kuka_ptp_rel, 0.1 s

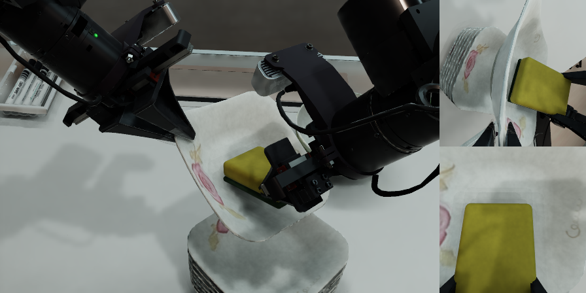R joints 33 86 89 -63 -15 -5, 282 -70 232, 24 49 -84, 69 -69 -21, 47. L joints -27 102 110 -74 35 -26, 315 39 256, 1 -67 -74, -12 -74 66, 9. Camera -25 -28 609, 67 5 -74, 8 -100 0

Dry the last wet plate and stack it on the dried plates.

R: PTP_REL {A1 -0.08, A2 -1.30, A3 -1.25, A4 -0.17, A5 0.06, A6 -0.06}
R: GRIP(2.4)
L: PTP_REL {A1 -0.06, A2 -0.07, A3 -0.12, A4 0.14, A5 -0.03, A6 -0.08}
L: GRIP(0.0)
